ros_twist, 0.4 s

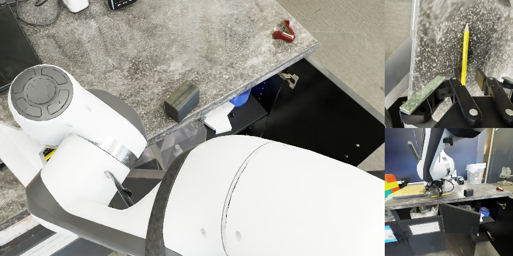R 775 386 20, 36 8 -93, 90 23 37, 33. Camera 373 320 679, 40 -23 -89, -50 -87 0

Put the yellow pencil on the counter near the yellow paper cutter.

twist: {linear: {x: -0.045, y: -0.014, z: 0.144}, angular: {x: -0.01, y: 0.01, z: 0.00}}
gripper: {position: 0.083}
